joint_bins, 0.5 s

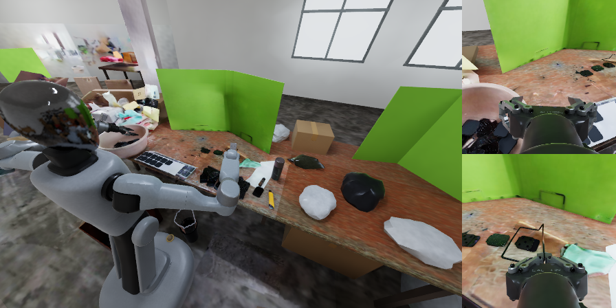R joints -1 32 -38 78 81 -28 7, 711 -350 103, 76 16 -63, 18 -98 -3, 4. L joints 102 -9 -75 -100 -72 34 24, 534 430 247, 74 -35 -57, -41 -91 3, 101. Camera -187 -651 904, 72 27 -63, 36 -93 1

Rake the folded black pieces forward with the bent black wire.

136 179 126 51 110 159 130 0 128 128 128 128 128 128 128 255
